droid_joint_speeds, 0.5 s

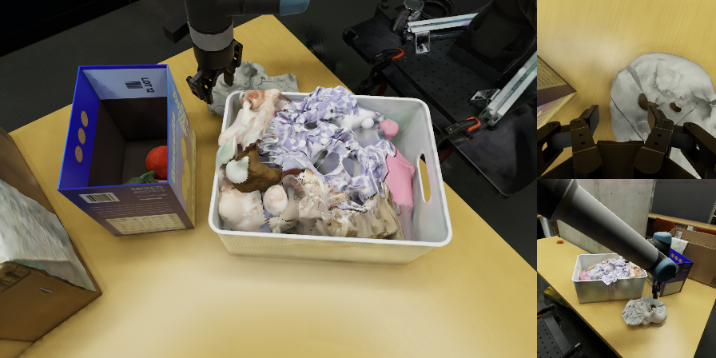R joints -216 -52 88 -129 -96 46, 628 -318 101, -1 -12 -99, -99 -14 3, 56. Camera 893 143 686, -30 -34 -89, -74 67 -1

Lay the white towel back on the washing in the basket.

[-0.01, 0.09, 0.02, -0.10, 0.00, -0.01, 0.34]
